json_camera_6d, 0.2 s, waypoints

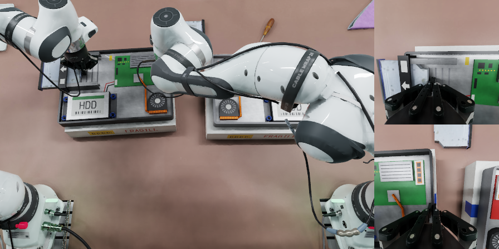R -59 -149 1065, -1 35 94, 100 -6 3, 8. L -377 -195 1088, -8 37 93, 99 -4 10, 1. Camera 1042, 0 -35 -94
{"right": {"position": [-0.059, -0.149, 1.065], "rotation": [-0.063, -0.937, 0.345, 0.998, -0.056, 0.028], "gripper": 0.008}, "left": {"position": [-0.377, -0.195, 1.088], "rotation": [-0.072, -0.928, 0.365, 0.994, -0.037, 0.101], "gripper": 0.001}}

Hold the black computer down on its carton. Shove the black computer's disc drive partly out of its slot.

{"right": {"position": [-0.042, -0.149, 1.066], "rotation": [-0.064, -0.934, 0.351, 0.998, -0.063, 0.014], "gripper": 0.000}, "left": {"position": [-0.385, -0.193, 1.082], "rotation": [-0.069, -0.932, 0.355, 0.995, -0.038, 0.093], "gripper": 0.000}}
